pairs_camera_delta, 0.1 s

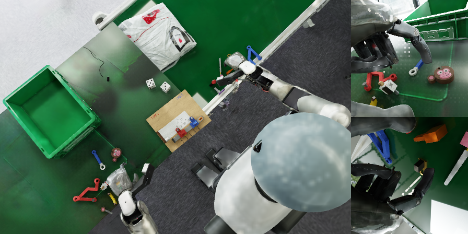R 307 -265 1319, 14 8 99, -59 -80 15, 49, tips 95 92 104, 39 157 136, 15 103 70, -4 109 76, -20 105 68. L -206 248 1063, 1 -6 100, 67 75 3, 56, tips 98 -97 97, 41 -161 135, 15 -101 70, -3 -112 70, -17 -107 70. Camera 1236, -1 -18 -98

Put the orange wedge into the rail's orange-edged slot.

R: position x=+4 y=-7 z=+2 rotation rx=+0.5 ry=+0.1 rz=+0.4 grip=+5 thumb thumb_x=+0 thumb_y=+0 thumb_z=+0 index index_x=+0 index_y=+0 index_z=+0 | L: position x=+0 y=+0 z=+0 rotation rx=+0.0 ry=-0.1 rz=+0.0 grip=+4 thumb thumb_x=+0 thumb_y=-1 thumb_z=+0 index index_x=+0 index_y=+0 index_z=+0 middle middle_x=+0 middle_y=+0 middle_z=+0
